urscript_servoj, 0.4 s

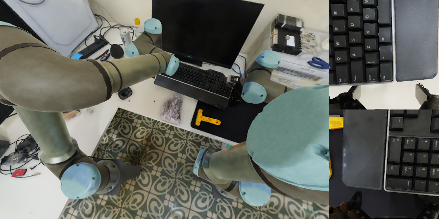R joints 64 -87 130 -133 -91 83, 422 -366 69, 0 -1 -100, 95 -32 0, 87. L joints 57 -61 95 -124 -90 -98, 600 76 66, 0 1 -100, -91 42 1, 87. Camera 60 1 763, 38 2 -92, 3 -100 -1
servoj([1.1138, -1.5116, 2.2675, -2.3252, -1.5854, 1.4531]) # right
rq_move(2) # right
servoj([0.9911, -1.0669, 1.6589, -2.1689, -1.5622, -1.7067]) # left
rq_move(2) # left

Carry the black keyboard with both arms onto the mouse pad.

servoj([1.0559, -1.5283, 2.2839, -2.3279, -1.5822, 1.3926]) # right
rq_move(1) # right
servoj([0.9486, -1.0715, 1.6616, -2.1735, -1.5671, -1.7428]) # left
rq_move(0) # left
